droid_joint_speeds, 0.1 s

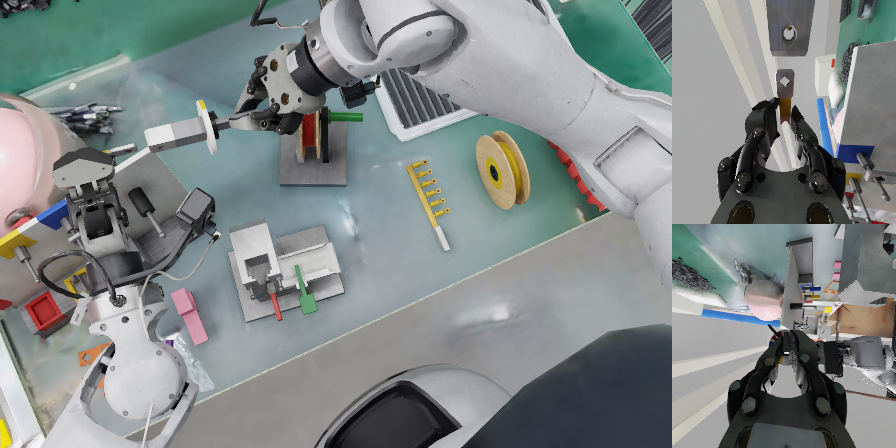R joints -31 -54 53 -93 155 35 -70, 520 -94 271, 32 64 -70, -93 33 -13, 7. L joints 25 -49 -4 -102 131 12 -47, 570 79 305, 93 -33 12, 17 11 -98, 14. Camera 224 2 891, 20 -16 -97, -62 -78 0

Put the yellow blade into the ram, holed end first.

[0.00, 0.00, 0.00, 0.00, 0.00, 0.00, 0.00, 1.00, 0.12, 0.00, -0.11, 0.01, 0.09, -0.01, 0.05, 1.00]
